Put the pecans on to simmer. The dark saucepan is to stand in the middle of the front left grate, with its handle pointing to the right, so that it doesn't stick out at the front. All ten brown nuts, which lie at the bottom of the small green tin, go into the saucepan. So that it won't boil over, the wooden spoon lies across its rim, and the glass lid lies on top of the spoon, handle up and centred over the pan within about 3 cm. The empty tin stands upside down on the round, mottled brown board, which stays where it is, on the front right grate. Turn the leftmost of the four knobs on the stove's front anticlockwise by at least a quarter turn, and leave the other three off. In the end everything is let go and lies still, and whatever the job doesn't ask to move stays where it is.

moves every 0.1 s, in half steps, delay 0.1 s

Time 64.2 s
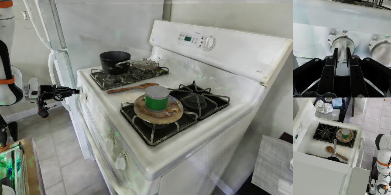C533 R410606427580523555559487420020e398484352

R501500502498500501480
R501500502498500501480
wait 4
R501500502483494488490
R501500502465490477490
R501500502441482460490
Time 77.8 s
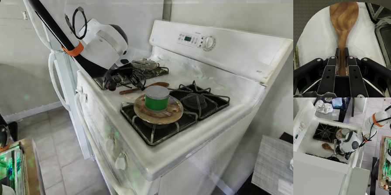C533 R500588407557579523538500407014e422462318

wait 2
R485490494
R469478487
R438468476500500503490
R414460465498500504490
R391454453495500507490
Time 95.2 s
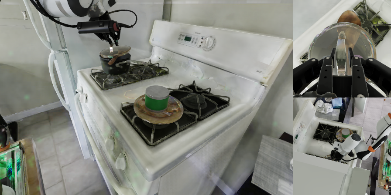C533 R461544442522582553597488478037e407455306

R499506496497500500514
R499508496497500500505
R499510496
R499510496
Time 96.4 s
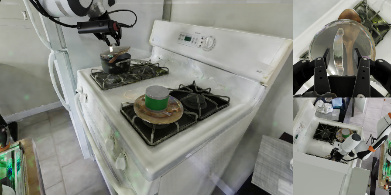C533 R461545441523583551597486479051e408455304

R497414461501508507537
R498410422497518513535
R498414388496526517526
R495422359495532519517
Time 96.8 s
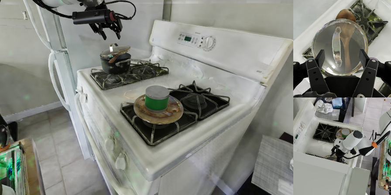C533 R461535434524585547595488473080e411455293

R490430343495536522508
R485442347497534521500
R483450356498532520500
R482464387498524517500
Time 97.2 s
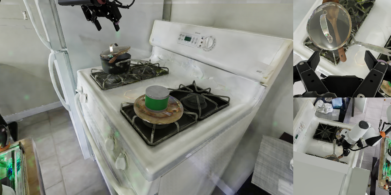C533 R462525413523589539590495457089e414456274

R483474413499518511500
R486488449501512507500
R488496473501508504500
R491502489
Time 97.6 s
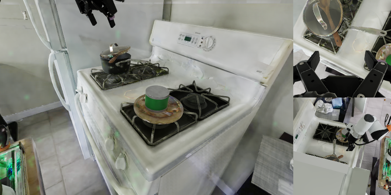C533 R461521403522590537587499451089e413458264

R493502495
R495502497
R496500498
R496500498
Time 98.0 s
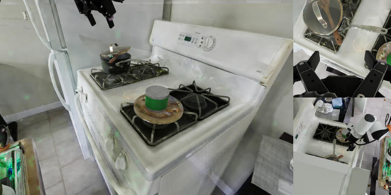C533 R460522402522591536587499450089e413458263

hold
hold
hold
hold
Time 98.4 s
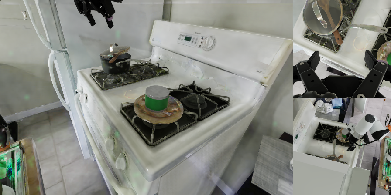C533 R460522402522591536586500449089e413458263

hold
hold
hold
hold
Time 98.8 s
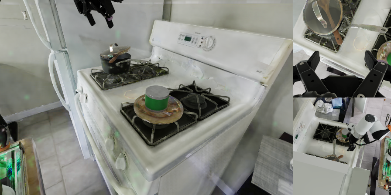C533 R460522402522591536586500449089e413459262

hold
hold
hold
hold
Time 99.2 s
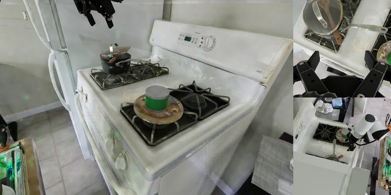C533 R460522402522591536586500449089e413459262

hold
hold
hold
hold
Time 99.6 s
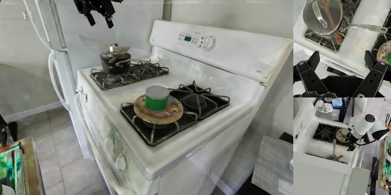C533 R460522402522591536586500449089e413459262

done
